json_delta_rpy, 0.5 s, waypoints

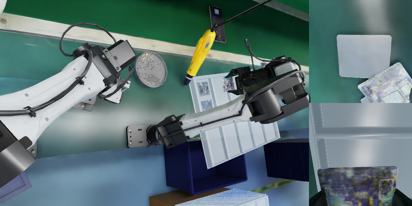R 185 -586 65, 4 -7 -100, -99 -16 -3, 57. L 150 22 69, 10 -16 -98, -96 25 -14, 88. Camera 4 196 702, 13 -53 -84, -8 -85 53

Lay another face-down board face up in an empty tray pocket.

{"right": {"position": {"x": 0.8, "y": 0.4, "z": -30.6}, "rotation": {"roll": 3.3, "pitch": 1.6, "yaw": 0.0}, "grip": 0.52}, "left": {"rotation": {"roll": 0.0, "pitch": 0.1, "yaw": 0.0}}}
